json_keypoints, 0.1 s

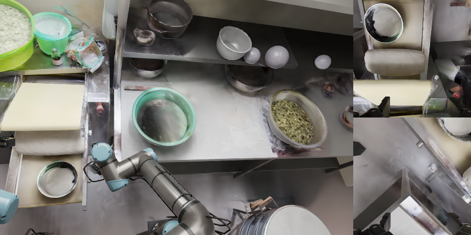R 389 -35 129, 24 -12 -96, 68 73 7, 88. L 380 357 413, 47 -1 -88, 1 100 0, 87. Camera -1 0 1341, 43 -29 -85, -13 -96 26
{"right": {"points": [360.6, -20.8, 244.2, 352.4, -74.6, 124.5, 425.7, 3.8, 132.6]}, "left": {"points": [323.2, 357.9, 519.1, 380.2, 410.7, 413.1, 379.1, 303.5, 413.4]}}

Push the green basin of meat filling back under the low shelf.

{"right": {"points": [445.4, -55.2, 258.1, 433.9, -138.7, 157.1, 525.0, -81.4, 156.7]}}
